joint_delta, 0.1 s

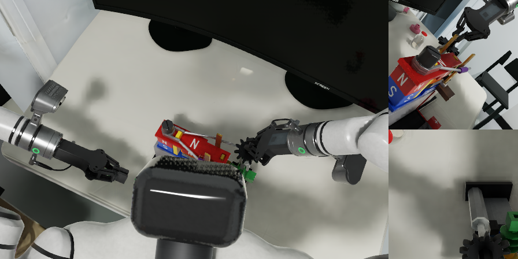R joints 24 82 -106 -116 -106 -73 -24, 308 -97 181, 22 52 -82, -94 33 -5, 9. L joints -15 -79 109 59 53 97 -110, 205 159 189, -18 -91 -37, -74 -12 66, 12. Camera -44 -20 981, 42 5 -91, 13 -99 0

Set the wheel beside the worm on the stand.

R495505495504495505495491 L500500500500500500500501
